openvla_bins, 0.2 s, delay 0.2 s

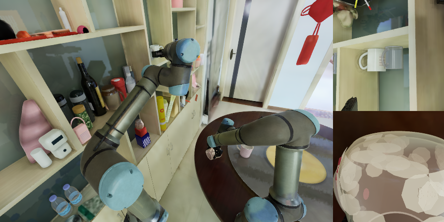R 353 346 1128, -27 87 41, 35 49 -80, 80. L -13 -305 739, -29 -35 89, -95 23 -21, 87. Camera 977, -9 -83 -55

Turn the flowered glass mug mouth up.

128 129 129 128 128 128 116 128 128 128 128 128 128 255
